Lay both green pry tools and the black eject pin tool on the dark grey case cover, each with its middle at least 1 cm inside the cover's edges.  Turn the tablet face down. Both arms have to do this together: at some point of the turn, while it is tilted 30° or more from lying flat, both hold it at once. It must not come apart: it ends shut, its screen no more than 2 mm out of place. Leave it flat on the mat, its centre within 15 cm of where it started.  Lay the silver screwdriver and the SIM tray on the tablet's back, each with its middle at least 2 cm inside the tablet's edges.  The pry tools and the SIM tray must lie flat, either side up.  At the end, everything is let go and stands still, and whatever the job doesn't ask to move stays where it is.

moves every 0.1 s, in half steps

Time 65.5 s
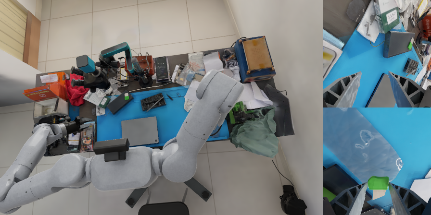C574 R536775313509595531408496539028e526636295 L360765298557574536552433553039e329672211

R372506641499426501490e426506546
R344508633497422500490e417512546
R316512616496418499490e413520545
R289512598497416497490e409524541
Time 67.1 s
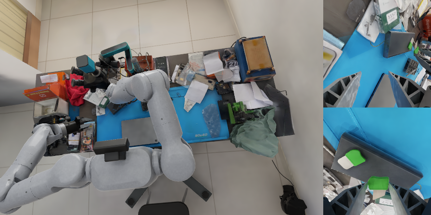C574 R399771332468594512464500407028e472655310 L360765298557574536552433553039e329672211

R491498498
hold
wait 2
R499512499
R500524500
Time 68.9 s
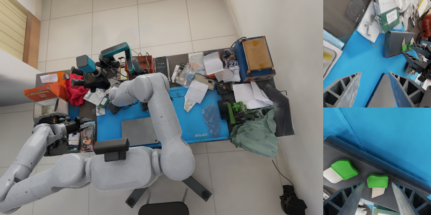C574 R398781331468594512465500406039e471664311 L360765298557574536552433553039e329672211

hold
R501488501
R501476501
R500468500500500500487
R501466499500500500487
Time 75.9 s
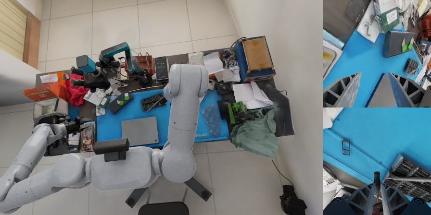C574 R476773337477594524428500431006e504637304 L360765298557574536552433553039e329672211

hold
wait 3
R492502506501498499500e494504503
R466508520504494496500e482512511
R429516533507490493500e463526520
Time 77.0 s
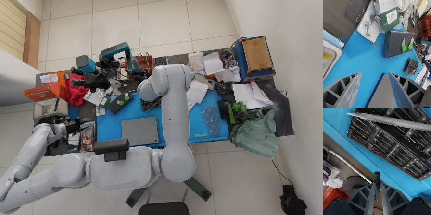C574 R440776346480594529437511423006e489649310 L360765298557574536552433553039e329672211

R276506455499488504500e417578517
R283496432493490507500e423576508
R308486420489492509500e431570502
R340480420489494509500e442560496
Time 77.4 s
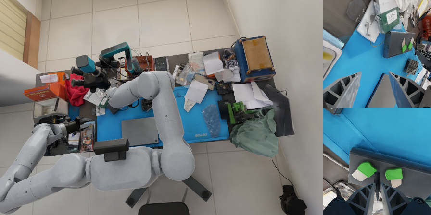C574 R400774334475594524441505420006e475662312 L360765298557574536552433553039e329672211

R384480435490496508500e456546495
R431488457493498505500e473530494
R472496483e489514498
R496502496
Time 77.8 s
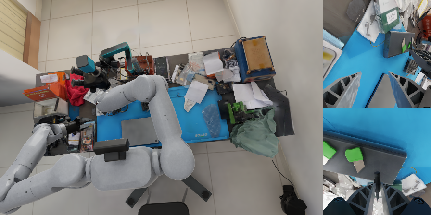C574 R388771326472594520442500419006e470667311 L360765298557574536552433553039e329672211

hold
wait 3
R501514501
R501524501
R500532500
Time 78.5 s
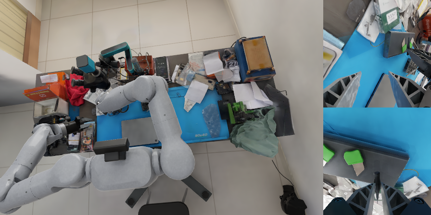C574 R388774326472594520442500419006e470669311 L360765298557574536552433553039e329672211

R500532500
R500530500
R501526499e503530503
R501520499e506528503
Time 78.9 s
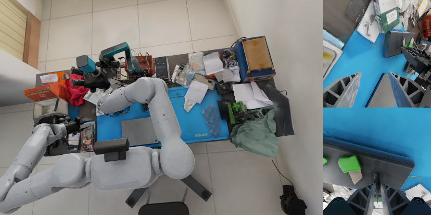C574 R388779326472594521442501418006e469674311 L360765298557574536552433553039e329672211

R501518499
R501516501
R500510500500500500517
R500506500500500500517
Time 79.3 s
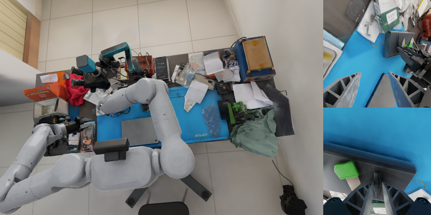C574 R388782326472594520442500419011e469676311 L360765298557574536552433553039e329672211

R499502501500500500511
hold
hold
hold
R503488500
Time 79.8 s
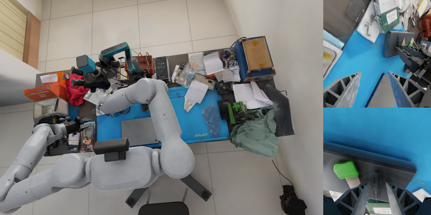C574 R388782326472594520442500419022e469676311 L360765298557574536552433553039e329672211

R500476500
R501468501
R501466501e517488505
R504466501e519490506
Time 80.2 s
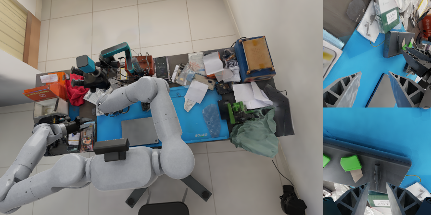C574 R388776326473594520442501419022e471674312 L360765298557574536552433553039e329672211

R501478501
R501490501
hold
hold
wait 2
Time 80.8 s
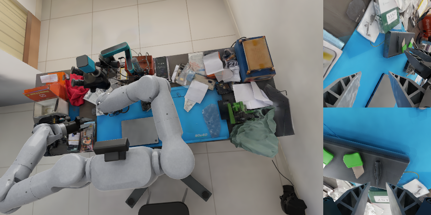C574 R389775326472594520442500419022e472673313 L360765298557574536552433553039e329672211

hold
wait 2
R503500503499506501500e506502503
R515500513493518505500e522504506
R532500527488536510500e543508512
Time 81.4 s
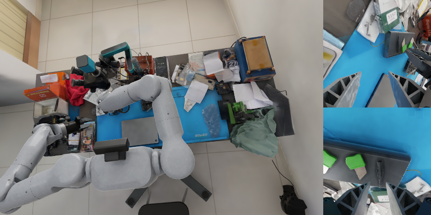C574 R390774328472594520435496424022e475673313 L360765298557574536552433553039e329672211

R556500543484556515500e566512517
R579502550478572515500e584516514
R603506553475584513500e598518511
R625512546471592508500e606520505
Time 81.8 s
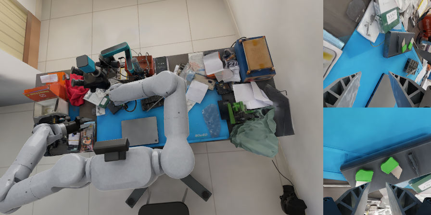C574 R407774336473594519407480470022e491676315 L360765298557574536552433553039e329672211

R642516532466594504500e614522496
R652518514465596500500e615520486
R653518493463594496500e611518479
R644514472461586492500e603516472
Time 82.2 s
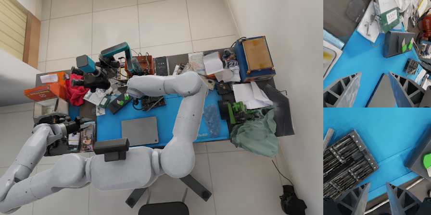C574 R436777337485599508410483540022e512679313 L360765298557574536552433553039e329672211

R626508460463574493500e591514469
R600504456467560494500e576512469
R573502461474546493500e555508475
R541502475484528496500e530506484
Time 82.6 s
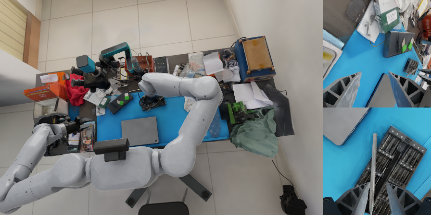C574 R454778329490599492432499573022e525681308 L360765298557574536552433553039e329672211

R517502491494510500500e514502494
R506502500
R501502499
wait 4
R497512497
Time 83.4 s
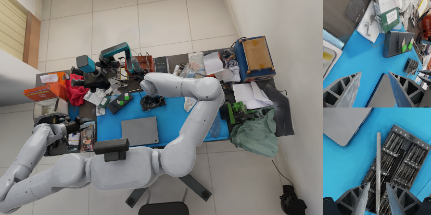C574 R455778328489599491434499575022e527682307 L360765298557574536552433553039e329672211

R494522495
R491524492
R494524495
R497522497
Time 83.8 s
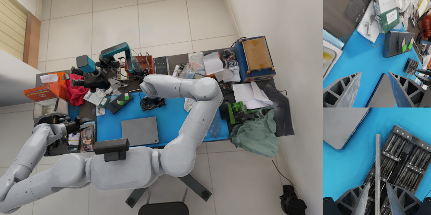C574 R454782327489599491434499575022e525684308 L360765298557574536552433553039e329672211

R499516499
R499510499
R499508499
R499506499500500500484
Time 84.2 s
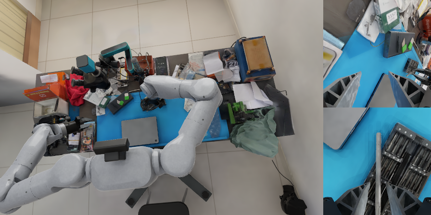C574 R453784327489599491434499575018e525685308 L360765298557574536552433553039e329672211

R499504499500500500484
R500502500499500499492
hold
hold
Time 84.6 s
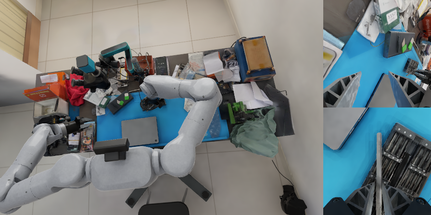C574 R453784327489599491434500575008e524685308 L360765298557574536552433553039e329672211

hold
R500490500
R500478500
R500480500
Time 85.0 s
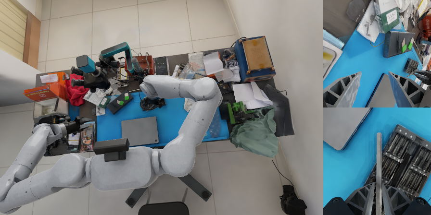C574 R454783327490599490434501575008e525684308 L360765298557574536552433553039e329672211

R494478497
R492476490
R490470488
R491472489
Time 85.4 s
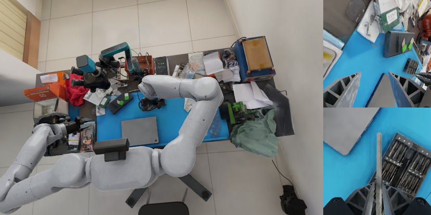C574 R453779325490599490434501575008e526682308 L360765298557574536552433553039e329672211

R494482495
R497490500
R500496503
R499496501
R499496501
R499496501
hold
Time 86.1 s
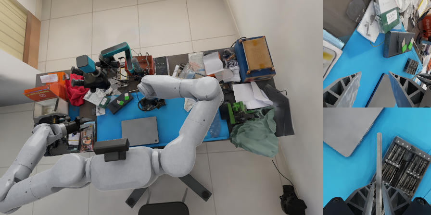C574 R452777324489599490434500575008e526681308 L360765298557574536552433553039e329672211

hold
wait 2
R478500483500496503500e489496506
R430500437500486506500e457486520
R392504375499474507500e417474535
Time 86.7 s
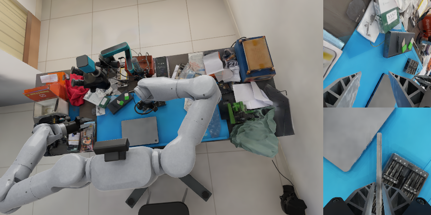C574 R443777316486599490431498573008e520679310 L360765298557574536552433553039e329672211

R397508331499466504500e389462539
R441514324500466497500e381454530
R488518356504470490500e393458519
R510516412504480490500e425470508
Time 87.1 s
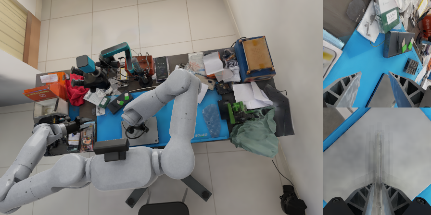C574 R433779287490599488419499559008e502673315 L360765298557574536552433553039e329672211

R510508463503490494500e465486503
R504504493
hold
hold
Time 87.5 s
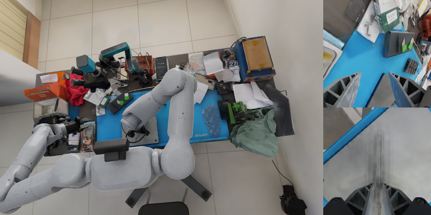C574 R434780284492599488418500557008e498671316 L360765298557574536552433553039e329672211

hold
R501512501
R501520501
R501524499
R500518497
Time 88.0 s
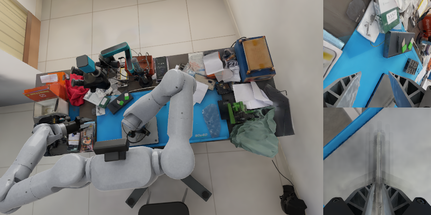C574 R434783284492599489418500557008e497673316 L360765298557574536552433553039e329672211

R500514497
R499514499
R500510500500500500514
R500506500500500500514
